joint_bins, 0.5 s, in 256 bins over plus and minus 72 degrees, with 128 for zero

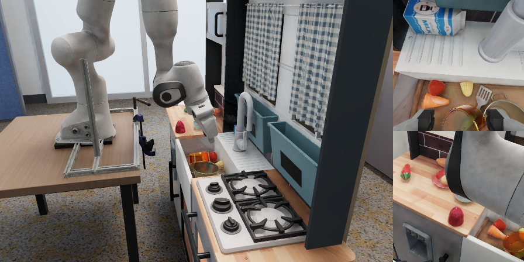R joints -35 27 5 -152 -24 195 35, 410 -161 39, 30 -1 -95, 7 -100 3, 54. Camera 166 -1171 494, 18 90 -39, 98 -20 -1

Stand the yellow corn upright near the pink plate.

147 133 115 132 140 127 128 180
